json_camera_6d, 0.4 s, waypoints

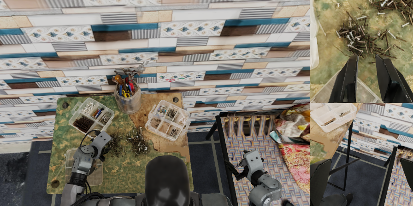R 311 208 911, -37 -40 84, 91 -35 23, 82. L -210 196 1062, 38 0 92, 73 61 -30, 21. Camera 1095, 1 -45 -89
{"right": {"position": [0.311, 0.208, 0.911], "rotation": [-0.200, -0.847, -0.492, 0.908, -0.349, 0.232], "gripper": 0.082}, "left": {"position": [-0.210, 0.196, 1.062], "rotation": [0.562, -0.794, -0.232, 0.734, 0.608, -0.302], "gripper": 0.021}}

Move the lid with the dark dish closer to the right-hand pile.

{"right": {"position": [0.311, 0.208, 0.911], "rotation": [-0.201, -0.847, -0.492, 0.908, -0.349, 0.231], "gripper": 0.082}, "left": {"position": [-0.224, 0.237, 1.047], "rotation": [0.173, -0.973, -0.151, 0.979, 0.187, -0.081], "gripper": 0.021}}
